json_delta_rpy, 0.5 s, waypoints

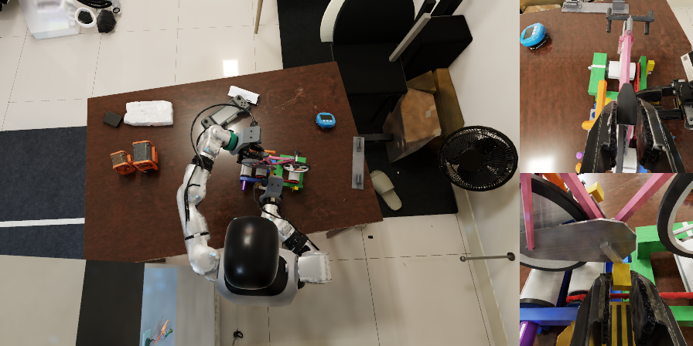R 315 -38 76, 95 -5 -31, -12 -97 -22, 14. L 354 -2 198, -10 -80 -59, -99 13 -2, 18. Camera 1 -12 1078, 31 2 -95, 1 -100 -1

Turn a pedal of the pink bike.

{"right": {"position": {"x": -0.2, "y": 6.6, "z": -4.0}, "rotation": {"roll": -1.3, "pitch": 0.7, "yaw": -1.0}, "grip": 0.00}, "left": {"position": {"x": -2.3, "y": 1.2, "z": -11.8}, "rotation": {"roll": 1.8, "pitch": 1.3, "yaw": -0.1}, "grip": 0.00}}
